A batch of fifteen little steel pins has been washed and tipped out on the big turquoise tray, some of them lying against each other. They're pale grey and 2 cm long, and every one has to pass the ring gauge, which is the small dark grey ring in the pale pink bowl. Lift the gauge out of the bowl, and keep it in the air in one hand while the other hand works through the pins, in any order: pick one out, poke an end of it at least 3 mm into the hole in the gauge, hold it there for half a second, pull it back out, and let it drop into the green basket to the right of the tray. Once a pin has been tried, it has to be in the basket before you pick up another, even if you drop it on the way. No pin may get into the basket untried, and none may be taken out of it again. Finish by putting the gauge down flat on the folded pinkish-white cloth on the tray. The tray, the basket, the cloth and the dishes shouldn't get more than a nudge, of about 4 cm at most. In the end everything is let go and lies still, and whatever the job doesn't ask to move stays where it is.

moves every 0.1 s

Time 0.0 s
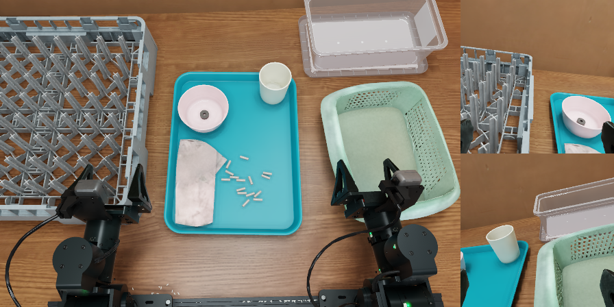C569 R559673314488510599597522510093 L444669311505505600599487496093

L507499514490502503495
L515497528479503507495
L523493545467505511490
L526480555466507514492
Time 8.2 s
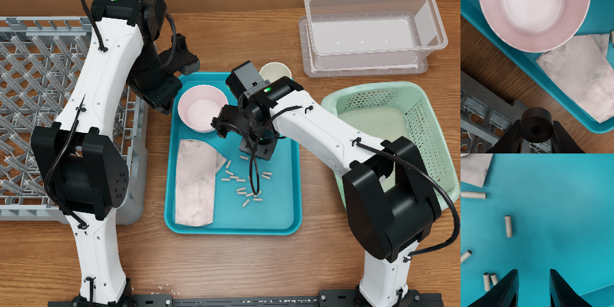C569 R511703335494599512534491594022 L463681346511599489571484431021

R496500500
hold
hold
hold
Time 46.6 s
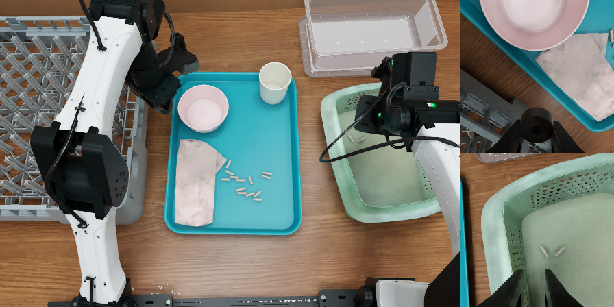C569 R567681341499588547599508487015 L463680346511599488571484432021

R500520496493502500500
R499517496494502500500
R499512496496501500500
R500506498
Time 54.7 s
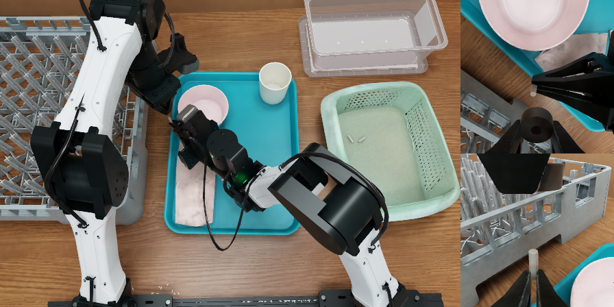C569 R464695345427521565567502574004 L463680346511599488571483432021

R501479508505504502496
R501482505504502502496
R500484503503501502496
R500485502502500502496
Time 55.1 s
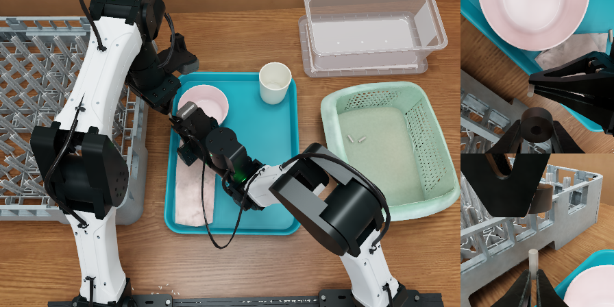C569 R464693346429519568569500572004 L463680346511599488571483432021

R499489501
R500495500
hold
R501503500
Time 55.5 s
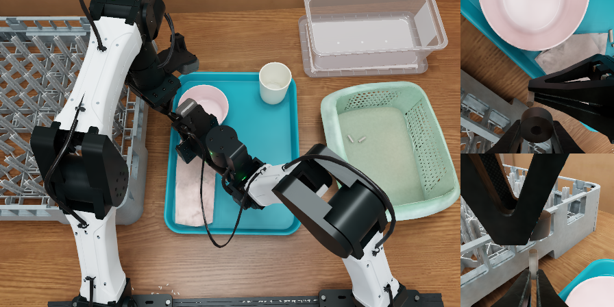C569 R464690347429517568569500572004 L463680346511599488571483432021

R500502500
hold
hold
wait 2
R502499499501500497496
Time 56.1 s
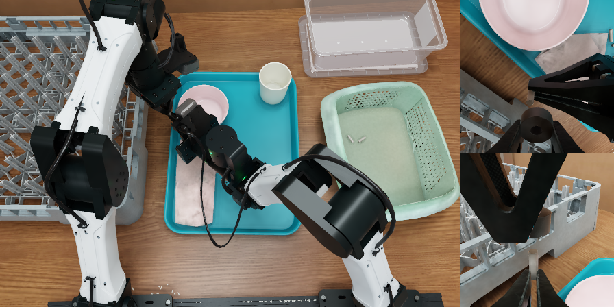C569 R464691346429518568569500572004 L463680346511599488571483432021

R504498499502499494496
R504492499504499493496
R503489499505499494496
R503490499504499496496
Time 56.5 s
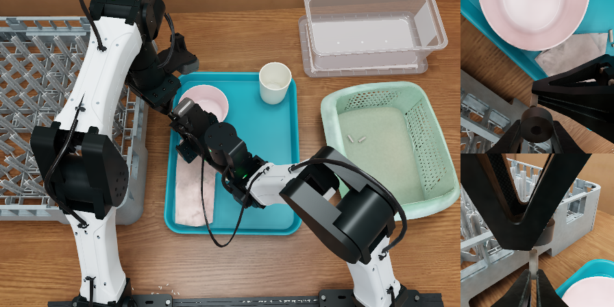C569 R465689346429521568568494573004 L463680346511599488571483432021

R502493499503499498496
R502494500
R502494500502500500496
R501491499502500501496
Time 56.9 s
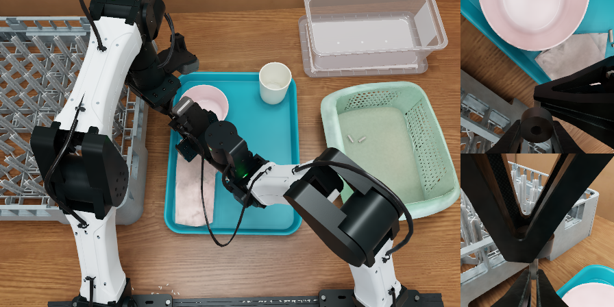C569 R465687346429520568568492573004 L463680346511599488571483432021

R499489499
R499491499
R500495500
R500497500
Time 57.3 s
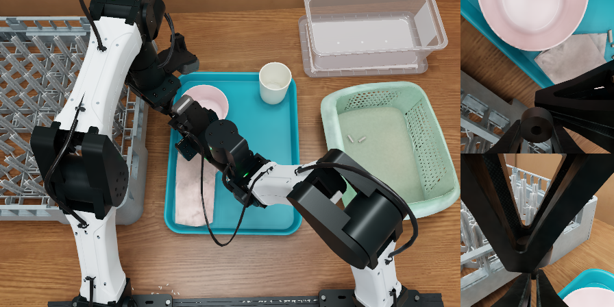C569 R465685346429519568568492573004 L463680346512599488571483432021

R500497500
R500497500
R500497500
R500497500
R500498500
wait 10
R501503500
R501507499498500498496
R501512498497500497496
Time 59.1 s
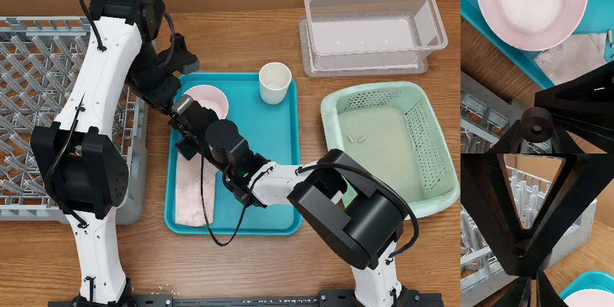C569 R465684346429519568568491573004 L463680346512599488571483432021

R502517498495500495496
R503521497494500494496
R504522497494500494496
R526514497490502493496
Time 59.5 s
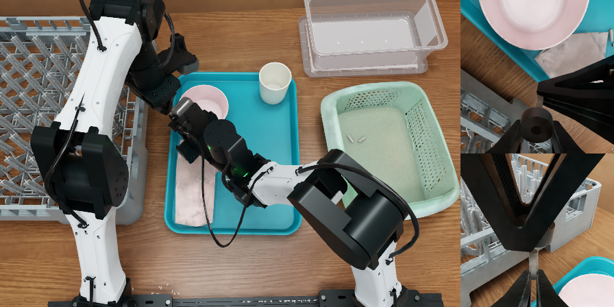C569 R466689345431527567567492574004 L463680346511599488571483432021

R548509497486505491496
R572501498483509491496
R582498499481511492496
R584502496480512492496
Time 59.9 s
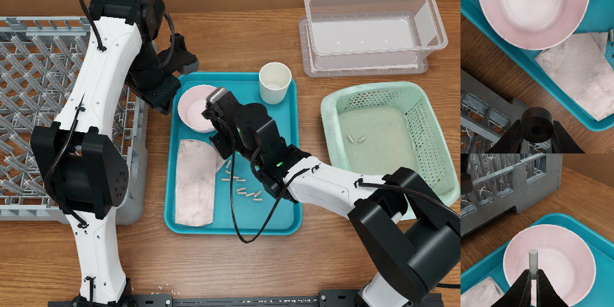C569 R489686346443547567574495567004 L463680346511599488571483432021

R582505494480512492496
R581506493480513492496
R581506493481513491496
R580503494482514491496
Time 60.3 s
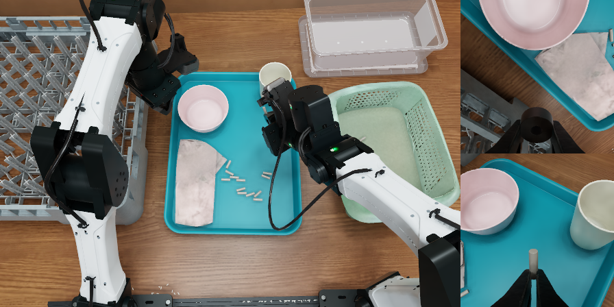C569 R516686344460566563584499555004 L463680346511599488571483432021

R577496499485514491496
R576489503489514491496
R577489503490514490496
R579491502490514488496
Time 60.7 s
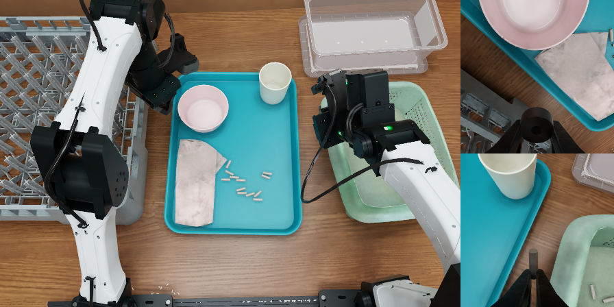C569 R547682342482581555594497535004 L463680346511599488571483432021

R581493502490515487496
R573495503492514487496
R566499503492513487496
R527519497489503491514
